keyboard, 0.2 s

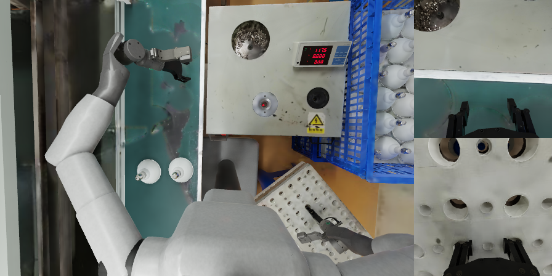R 467 984 -455, -1 100 0, -64 0 77, 42. L -157 742 239, 52 85 5, 9 0 -100, 60. Camera 818, -10 99 -6, 100 10 0

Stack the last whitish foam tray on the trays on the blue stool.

R> x42
